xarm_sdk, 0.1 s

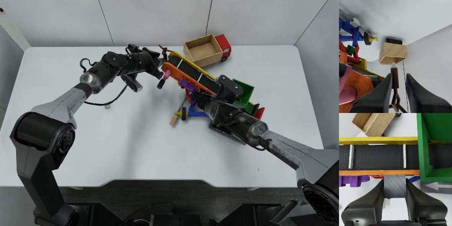R 351 -113 142, 59 7 -80, -41 -84 -37, 30. L 494 48 178, 57 -57 -59, 73 68 4, 23. Camera 2 -3 847, 40 2 -92, 1 -100 -2
right.set_servo_cartesian([351.1, -113.2, 141.8, -155.4, -27.9, -38.1])
right.set_gripper_position(253)
left.set_servo_cartesian([493.6, 47.6, 178.1, 175.8, 53.5, 129.5])
left.set_gripper_position(197)

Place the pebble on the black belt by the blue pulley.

right.set_servo_cartesian([351.3, -113.0, 142.1, -155.4, -27.9, -38.0])
right.set_gripper_position(0)
left.set_servo_cartesian([494.7, 47.6, 180.2, 176.1, 53.8, 129.6])
left.set_gripper_position(198)
